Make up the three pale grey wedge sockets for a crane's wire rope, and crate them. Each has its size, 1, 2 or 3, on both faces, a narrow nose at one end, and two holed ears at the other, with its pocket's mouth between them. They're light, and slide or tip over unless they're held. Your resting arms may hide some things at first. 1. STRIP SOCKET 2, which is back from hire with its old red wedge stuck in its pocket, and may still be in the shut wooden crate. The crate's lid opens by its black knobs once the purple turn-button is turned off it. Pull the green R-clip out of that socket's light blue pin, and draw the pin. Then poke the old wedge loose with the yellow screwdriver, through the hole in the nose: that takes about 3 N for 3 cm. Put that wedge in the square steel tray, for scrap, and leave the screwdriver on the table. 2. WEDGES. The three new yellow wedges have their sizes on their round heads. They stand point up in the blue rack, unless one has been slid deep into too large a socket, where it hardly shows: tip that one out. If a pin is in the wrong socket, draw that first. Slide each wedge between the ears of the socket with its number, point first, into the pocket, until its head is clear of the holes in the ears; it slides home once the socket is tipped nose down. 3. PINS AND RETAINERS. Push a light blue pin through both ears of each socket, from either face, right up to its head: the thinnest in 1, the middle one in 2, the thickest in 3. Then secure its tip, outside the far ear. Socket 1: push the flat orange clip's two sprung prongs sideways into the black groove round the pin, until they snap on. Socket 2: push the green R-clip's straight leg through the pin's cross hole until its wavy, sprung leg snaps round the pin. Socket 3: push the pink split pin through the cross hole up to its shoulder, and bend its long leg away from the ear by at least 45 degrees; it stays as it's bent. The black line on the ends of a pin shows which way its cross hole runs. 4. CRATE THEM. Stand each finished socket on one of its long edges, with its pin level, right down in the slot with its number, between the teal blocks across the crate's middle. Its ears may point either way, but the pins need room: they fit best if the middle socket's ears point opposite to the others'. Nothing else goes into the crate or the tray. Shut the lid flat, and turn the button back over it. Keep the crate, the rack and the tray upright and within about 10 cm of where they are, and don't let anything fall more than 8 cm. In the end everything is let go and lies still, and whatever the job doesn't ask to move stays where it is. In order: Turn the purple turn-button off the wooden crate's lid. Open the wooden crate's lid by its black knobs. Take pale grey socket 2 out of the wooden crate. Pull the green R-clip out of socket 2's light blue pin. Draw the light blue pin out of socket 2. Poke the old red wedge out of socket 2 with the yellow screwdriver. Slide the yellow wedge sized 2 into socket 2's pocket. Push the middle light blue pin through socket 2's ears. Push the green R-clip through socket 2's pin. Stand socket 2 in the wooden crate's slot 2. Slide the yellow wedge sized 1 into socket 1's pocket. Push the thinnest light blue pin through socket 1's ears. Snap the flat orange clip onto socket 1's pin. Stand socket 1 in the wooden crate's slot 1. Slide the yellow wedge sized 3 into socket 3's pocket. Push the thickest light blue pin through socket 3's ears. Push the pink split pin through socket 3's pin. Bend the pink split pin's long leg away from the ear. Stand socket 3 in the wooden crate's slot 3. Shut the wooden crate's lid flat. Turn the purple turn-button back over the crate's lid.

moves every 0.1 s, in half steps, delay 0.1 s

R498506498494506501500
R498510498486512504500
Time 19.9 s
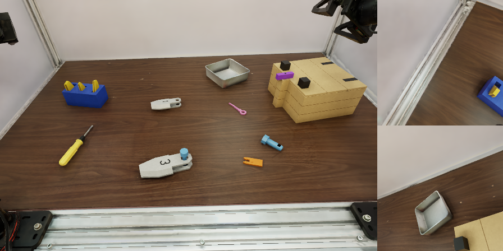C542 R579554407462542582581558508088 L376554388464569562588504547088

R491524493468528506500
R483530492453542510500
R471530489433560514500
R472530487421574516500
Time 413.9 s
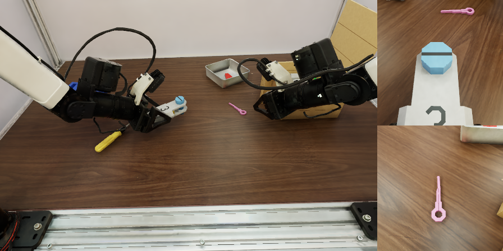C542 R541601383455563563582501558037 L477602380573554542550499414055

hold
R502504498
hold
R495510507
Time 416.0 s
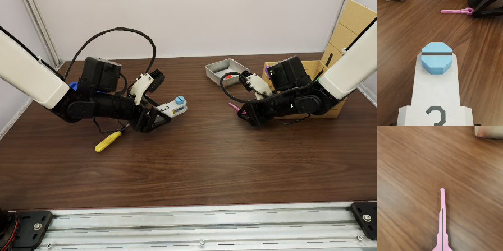C542 R533614393454563562580500560037 L477602380573554542550499414055

R498508504
R502508500
R502506498
R502506498
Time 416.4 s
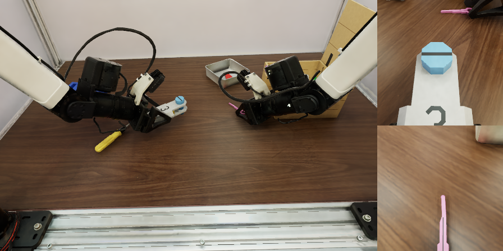C542 R532614394453563562580500560037 L477602380573554542550499414055

R504506498
R504506498
R503508496
R503506496
R503506496
R503506496
R506506497498502498463
R508506499498502498463
R508506499498502498479
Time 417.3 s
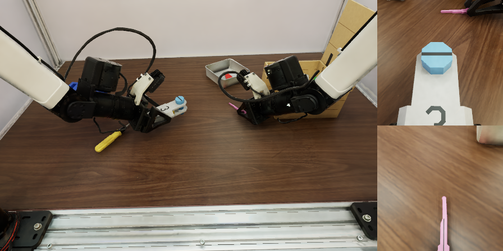C542 R532614394453563562580501560019 L477602380573554542550499414055

R508506499498502498483
R506506497498502498483
R506506497498502498483
R506506497
R506506499
R506506497
R506506497
R506506497
R506506497
R504506498
R504504498
R504504498
R504504500
R502504498
R502502498
R502502498
R504502500
R504502500
R504502500
R502502500
hold
R504498500504500502490
R504492502506502503490
R504474500511502507490
R504456500515500510490
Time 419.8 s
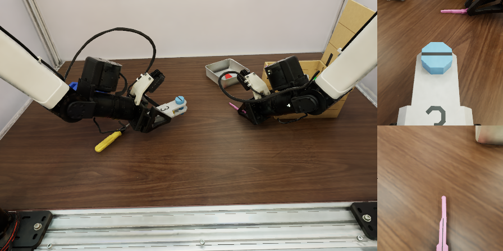C542 R532614394453562563580501559018 L477602380573554542550499414055

R493440489515500510490
R479426480515500510490
R452420466513502508490
R422416453513504508490
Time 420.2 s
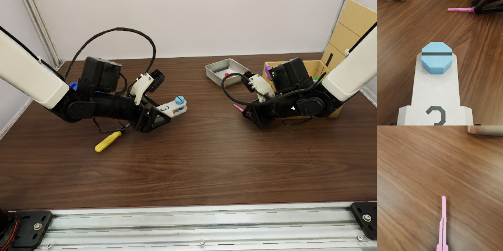C542 R535614390458564564582498557018 L477602380573554542550499414055

R394422436511504511490
R381428432509506511490
R373430433508510513490
R371434431508512513490
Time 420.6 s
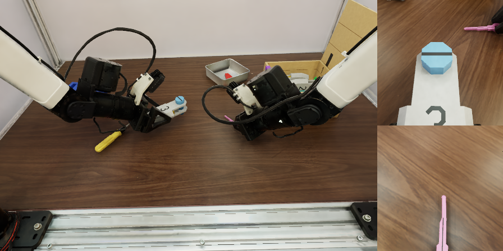C542 R524613376463569562581491558018 L477602380573554542550499414055

R374438441506512515490
R381448446504512516490
R401452478504512518490
R411450501504510520490
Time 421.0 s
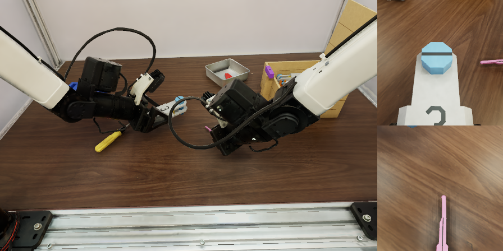C542 R510611363468571563581487557018 L477602380573554542550499414055

R425450527505508524490
R428448539505504526490
R434446534505500528490
R437444530506500530490
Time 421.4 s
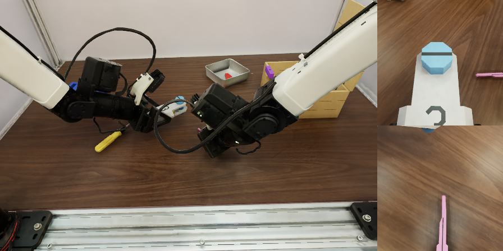C542 R505612364472572563583485554018 L477602380573554542550499414055

R441442525508498529490
R440442519508496529490
R440442517508496529490
R440440517508496529490
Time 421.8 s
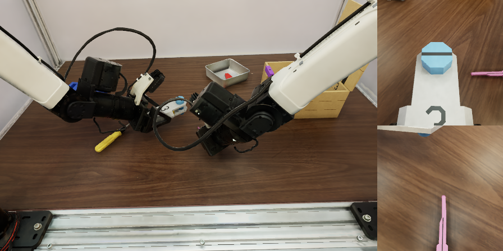C542 R505613365473572564584485553018 L477602380573554542550499414055

R440440517508496529490
R440440517508496529490
R444446517505496528490
R455456511505496524490
R469470508504496520490
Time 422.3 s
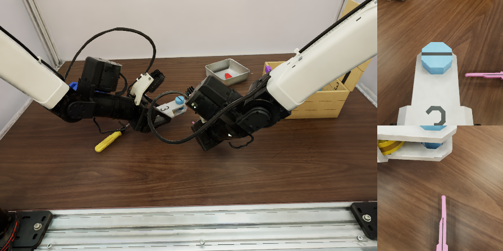C542 R501609367469570565584489553018 L477602380573554542550499414055

R478478503504498514490
R486484500503498510490
R494490499
R498492498
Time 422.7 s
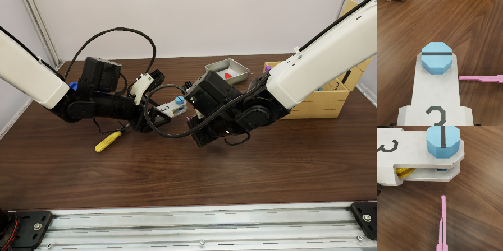C542 R497606368464567565584493553018 L477602380573554542550499414055

R502496498
R504498498
R504498498
R506498497
R506498499
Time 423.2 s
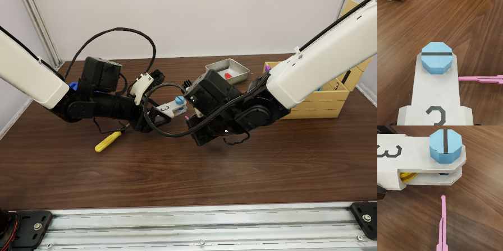C542 R497605368463566566584494553018 L477602380573554542550499414055

R506502499
R506506499
R506510497
R506510497
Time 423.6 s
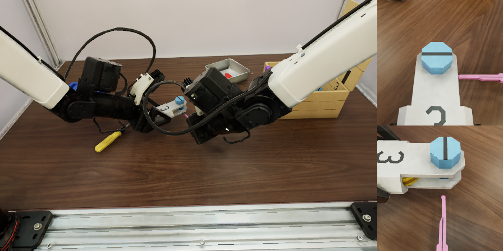C542 R497604368462565566584495553018 L477602380573554542550499414055

R508510501 L504500498
R511510505 L505500495
R509508505 L509500491500502500490
R504504503 L511500489500504500490
R502504502 L509500491
R502504502 L505500495
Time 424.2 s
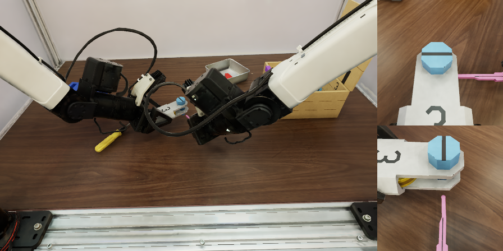C542 R497605368463566566584494554018 L478602379574554541549499413055

R502504502 L504500498
R502504502
hold
R502504502
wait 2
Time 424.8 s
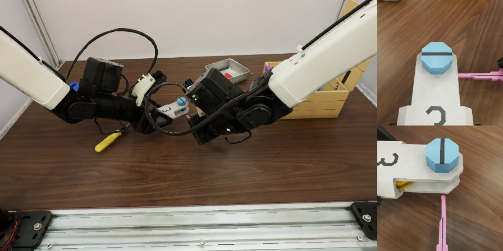C542 R498605368463566566584494553018 L478602379574554540549499413055

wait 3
L500504500
L502508498500500502490
L502506498
L502504498
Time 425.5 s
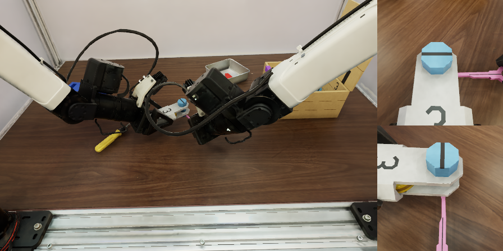C542 R498605368463566565584494554018 L479603378574554540548498412055

hold
hold
L498498504
hold
hold
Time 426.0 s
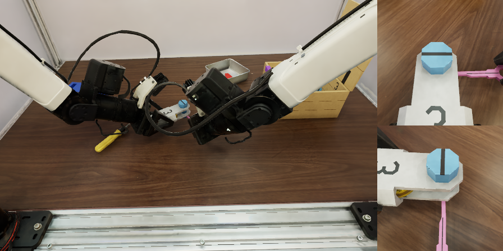C542 R498605368463566565584494554018 L479603378574555539548498412055

hold
hold
hold
hold
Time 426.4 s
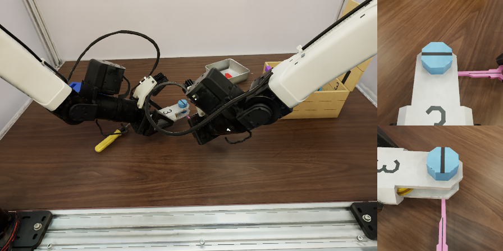C542 R498605368463566565584494554018 L479603378573555540549499413055

L505498495500502500490
L509498491500504500490
L509500489
L509500489500504500490
L509500489500504498490
L507498491
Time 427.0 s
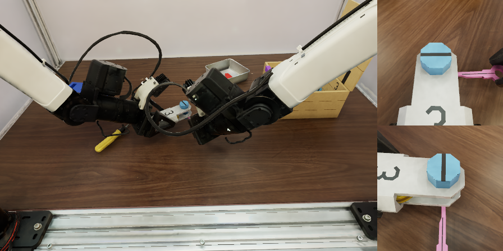C542 R498605368463566565584494554018 L480603377574555539547499412055

L505498493
L503500496
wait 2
L505500493500502500490
L507500491498504500490
L509500489
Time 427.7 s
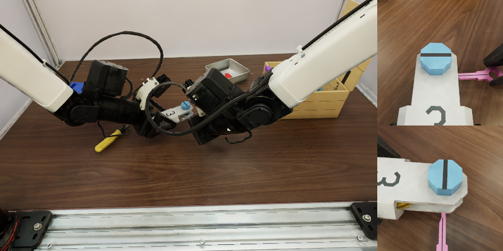C542 R498605368463566565584494554018 L481603376575554538546499411055

L509502489498504500490
L505502491
L503502496
hold
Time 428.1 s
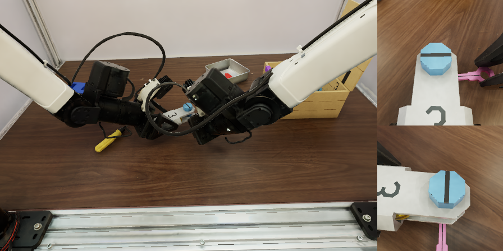C542 R498605368463566565584494554018 L482603374575554537544499410055

hold
L503500494498502500490
L509502489498504500490
L510502487
L510502487500506500490
L505500491
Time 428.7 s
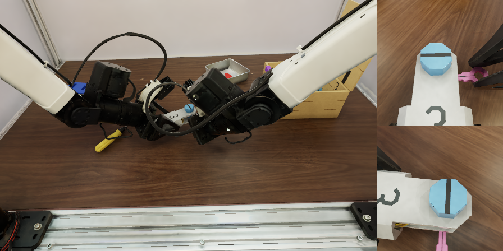C542 R498605368463566565584494554018 L483603373576554536543499410055

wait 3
R500500500500502500490 L505500493
R502500502 L509500489500504500490
R502502504 L510500485500506500490
R502502504 L512500484500506500490
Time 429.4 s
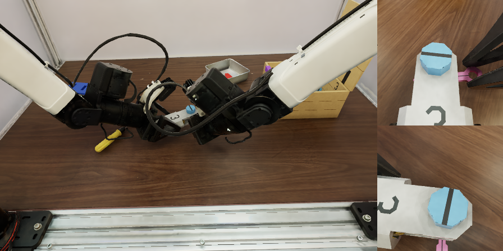C542 R498605368463566566584494553018 L484603372576555535542499409055

L510500485
L510500487
L507500489
L503500496
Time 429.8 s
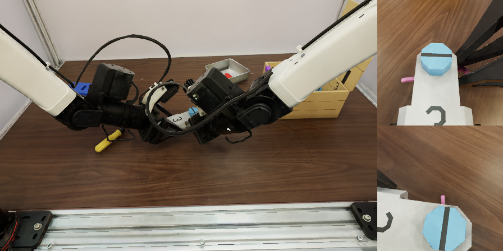C542 R498605369464566566585494553018 L486603370577555533540499408055

hold
hold
R500500500498502500516
R500500500498502500516
R500500500498502500515
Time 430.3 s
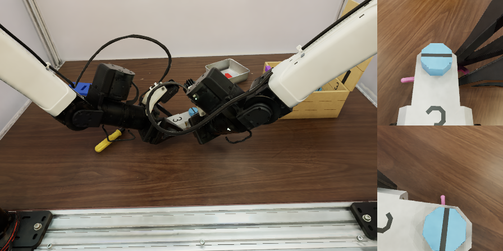C542 R498606369464566566585493553025 L486603370577555533540499408055

hold
hold
hold
hold
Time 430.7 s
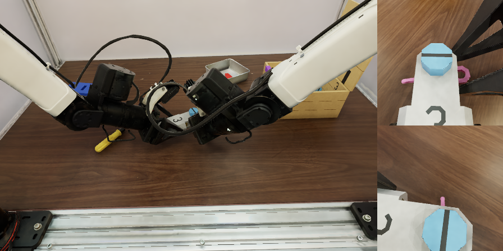C542 R498606369464566566585494553033 L486603370577555533540499408055

R502496498
R501492494 L500500500
R508478481
R512464466502498500500
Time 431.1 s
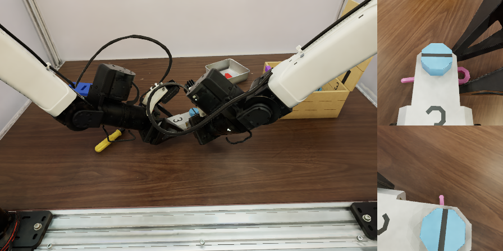C542 R499606369465567565585494552033 L486603369577555533540499408055

R519450457 L494498503500502500490
R524434449 L490496501500504498490
R527444458 L469490496500514498490
R529466474506498497500 L448482488500524500490
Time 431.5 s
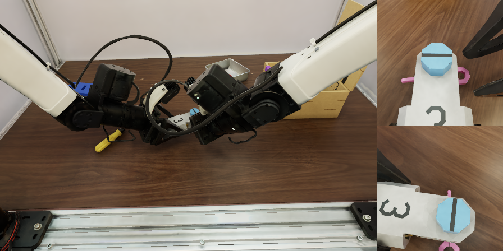C542 R499600364463567565584495553033 L486603369578554531538498408055

R519484490513492494500 L412470485500534500490
R510492497523484491500 L389456479502544498490
R496484502535472492500 L386450471503548496490
R479470507548460496500 L392460461502550498490
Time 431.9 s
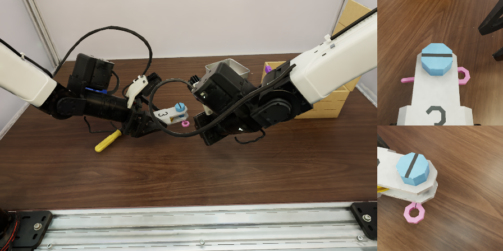C542 R501599362462565566583492556033 L475598371582552524529499404055

R467464512558450497500 L411476448496548500490
R460458515566442498500 L429480446494546499490
R452454520576436499500 L449474458494540497490
R448456520582428496500 L458468467497532494490
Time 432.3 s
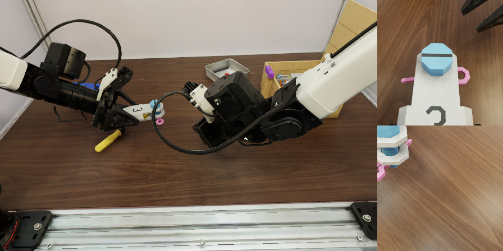C542 R498598363450552569569475569033 L461594370584553512514501401055

R448462520588422493500 L470470467495526493490
R443454515594416495500 L478478464493520493490
R439446509598410496491 L487482463489516493490
R438444501600408496491 L494484468489512493490
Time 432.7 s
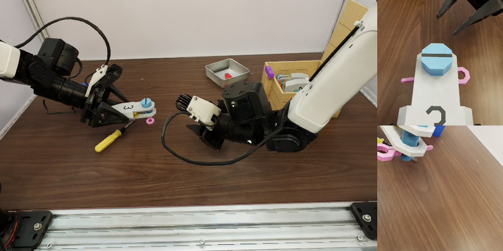C542 R493600369431534563542448574031 L457592369585553506505503400055

R443446495598410496494 L495480474489510491490
R442444491595412499500 L495480478491508491490
R442438489587420504500 L496480480491508491490
R448438486577428505500 L498482480491506493490
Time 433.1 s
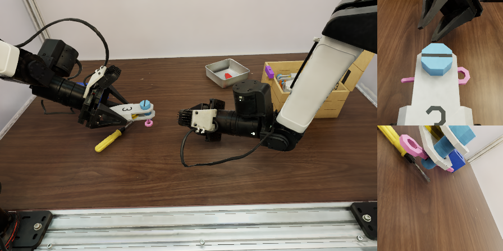C542 R488600373412520543512421561024 L456592368585552504503503400055

R460450483565440504500 L500488482491504495490
R468462482557448503500 L500492484492502497490
R474470483551454502500 L499498490494502499490
R478476487546458500500 L499502494
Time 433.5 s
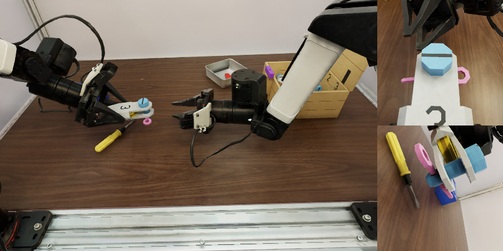C542 R482596374404511524499408539024 L456590366587550500500500400055

R478482487546456498500 L498504498
R480490486544456495500 L498504502
R480498488541458493500 L498504502
R483502490539460493500 L500504502
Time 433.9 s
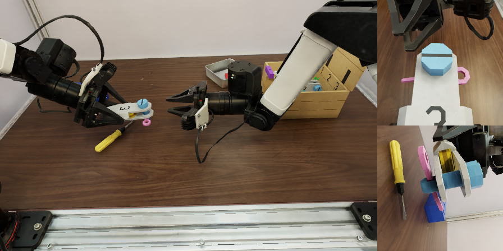C542 R479592375401508509494402520024 L456590366587550499500499400055

R487502490534466494500
R491506489528470495500
R496506486518478496500
R498508486512484497500
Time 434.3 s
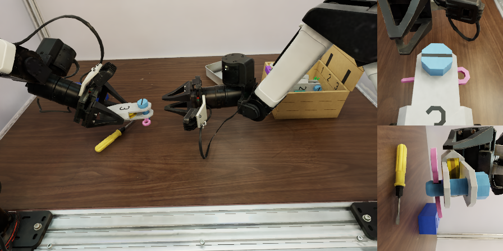C542 R476592376400509497491401505024 L456590366587550499500499400055

R500506486508488497500
R501504490506492499500
R501502492504494500500
R501500494504494500500
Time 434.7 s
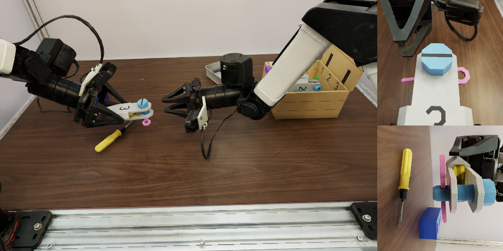C542 R476592375401511494489401503024 L456590366587550499500499400055

R501500494504494500500
R500500496
hold
hold
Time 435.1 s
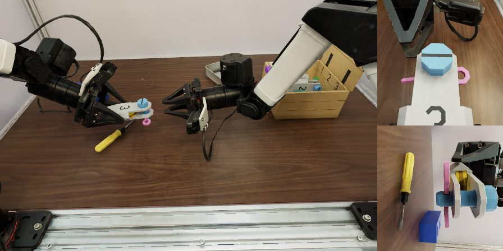C542 R476593374401511492489401501024 L456590366587550500500499400055

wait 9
R494500503502498500500
R488500501502494500500
R469502498506484501500
R459506491508476499500
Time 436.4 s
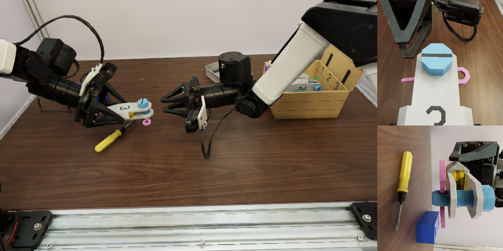C542 R475592375401510491490401499024 L456590366587550500500499400055

R452510486508474499500
R453514479506476497500
R461516475504482498500
R462516470502488496500
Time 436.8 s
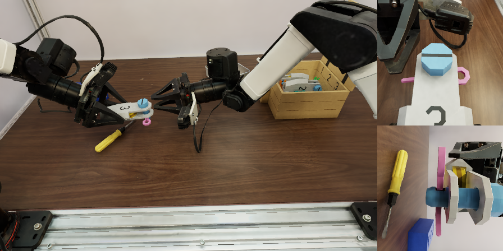C542 R469592377402510483491401494024 L456590366587550500500499400055

R472514469500492496500
R479510474500494496500
R486506482
R490506487
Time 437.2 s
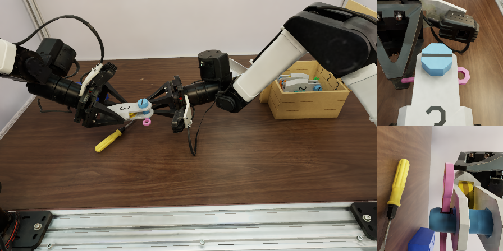C542 R465593375403511480490401493024 L456590366587550500500499400055

R492506487
R494506487
R492504487
R495504489
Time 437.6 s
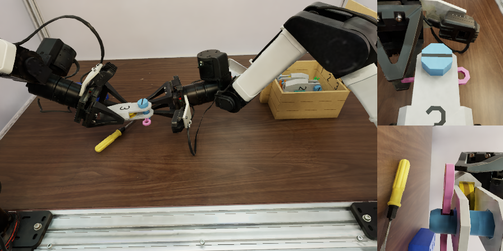C542 R465593374403511479490401493024 L456590366587550500500499400055

R495504491
R498502496
hold
hold
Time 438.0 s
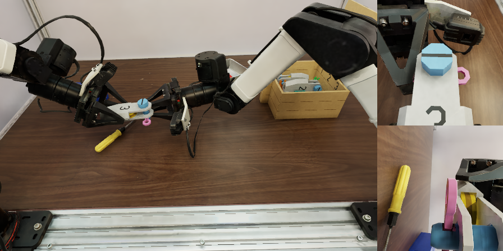C542 R464594373403512478490401493024 L456590366587550500500499400055

hold
R502500504
R503500506
R502500504
R502500504
R503500506
R503500506
R503500506
R502500504
hold
R500500502500500502475
R500500502500500502475
R500500502500500502488
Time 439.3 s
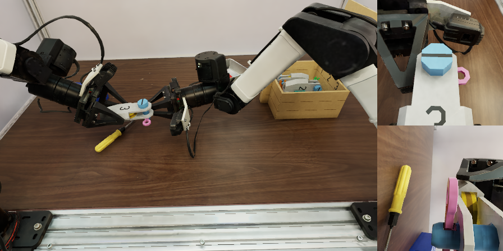C542 R464594373403512478489401493008 L456590366587550500500499400055

hold
hold
hold
L500496500
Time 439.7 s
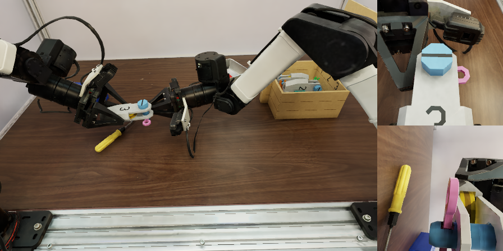C542 R464594373403511478490401493003 L456590366586550500500499400055

L500496500
hold
L502496500
L502496500
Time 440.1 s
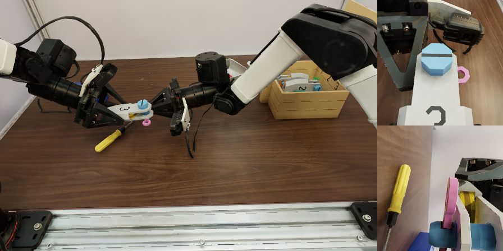C542 R464594373403511478490401492003 L456590366586550500500499400055

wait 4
R500500500481502496498
R502502500465504494498
R502506500444506491498
R502506500432508488498
R504506498424508487498
